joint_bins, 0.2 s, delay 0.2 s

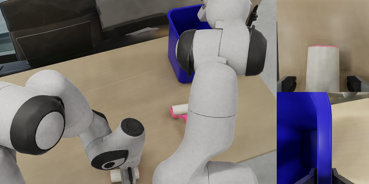R joints -21 39 -17 -79 23 108 5, 604 -580 213, 1 23 -97, -6 -97 -23, 5. L joints -9 20 -38 -155 38 156 -119, 194 -61 29, -9 16 -98, 98 -15 -12, 69. Camera -190 12 1098, 54 -18 -82, -31 -95 0

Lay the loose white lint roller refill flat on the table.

128 128 128 128 128 128 128 0 128 128 128 128 128 128 128 234
